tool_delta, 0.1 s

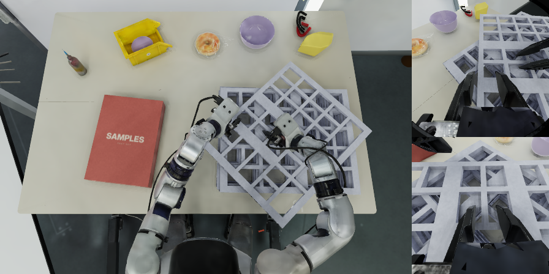R 197 779 236, -53 63 56, 73 1 68, 34. L 83 740 270, 62 55 55, 68 -2 -74, 35. Camera 880, -1 97 26, 100 1 0

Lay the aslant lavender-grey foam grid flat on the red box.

R521507476496501504501 L499523513501495501499
